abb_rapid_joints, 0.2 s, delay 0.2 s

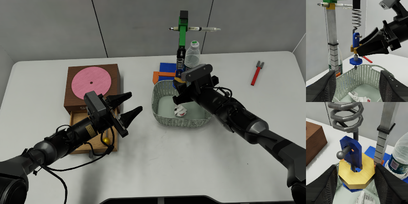R joints 27 102 -64 -20 -5 19, 452 -76 208, 77 43 -47, 48 -88 -1, 40. L joints -9 99 -41 53 -64 -27, 370 75 229, 55 -83 -4, -84 -55 1, 48. Camera 11 6 880, 48 2 -88, -2 -100 -3
T_ROB_R: MoveAbsJ [26.8,101.7,-63.6,-20.4,-5.1,18.8], vmax, fine, tool0;
T_ROB_R: g_MoveTo 40.0;
T_ROB_L: MoveAbsJ [-9.1,98.8,-40.8,52.8,-63.9,-27.1], vmax, fine, tool0;
T_ROB_L: g_MoveTo 47.5;

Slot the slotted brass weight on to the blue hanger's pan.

T_ROB_R: MoveAbsJ [27.7,102.9,-64.9,-13.8,-4.4,12.6], vmax, fine, tool0;
T_ROB_R: g_MoveTo 29.3;
T_ROB_L: g_MoveTo 47.8;
